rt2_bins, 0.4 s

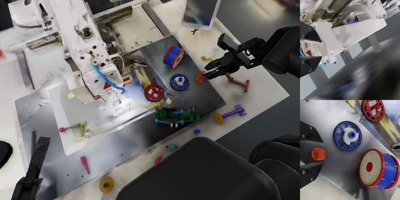R 394 -433 87, 39 33 -86, 65 -76 0, 41. L 362 259 249, 78 -61 13, -38 -29 88, 29. Camera 137 14 757, 35 -19 -92, -47 -88 0

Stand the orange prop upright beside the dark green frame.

0 134 135 113 129 128 130 160 128 128 128 128 128 128 184
